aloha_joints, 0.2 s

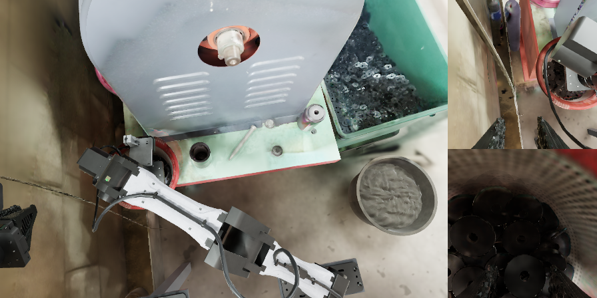R joints 52 146 135 -73 14 55, 343 164 45, 25 -8 -97, -7 -100 6, 39. L joints 39 73 89 -77 28 39, 258 329 306, 62 -10 -77, -15 -99 1, 26. Camera 185 -2 801, 25 -4 -97, -17 -99 0
[0.679, 1.275, 1.552, -1.344, 0.494, 0.687, 0.27, 0.915, 2.554, 2.357, -1.279, 0.246, 0.966, 0.42]

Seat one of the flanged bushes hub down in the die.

[0.679, 1.275, 1.552, -1.344, 0.494, 0.687, 0.27, 0.914, 2.563, 2.356, -1.282, 0.244, 0.964, 0.42]
